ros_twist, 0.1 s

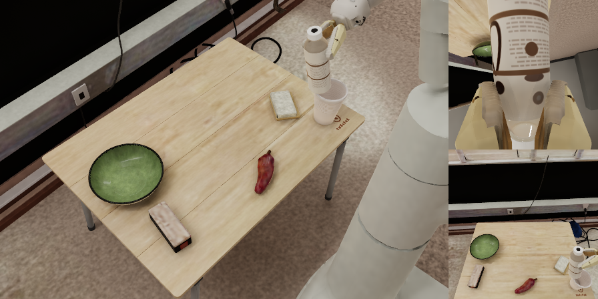R 395 -257 299, 5 90 -42, -97 14 18, 64. Camera -55 588 1027, 43 -46 -78, -73 -68 0

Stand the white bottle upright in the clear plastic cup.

twist: {linear: {x: -0.081, y: -0.180, z: 0.058}, angular: {x: 0.41, y: -0.46, z: -0.55}}
gripper: {position: 0.025}
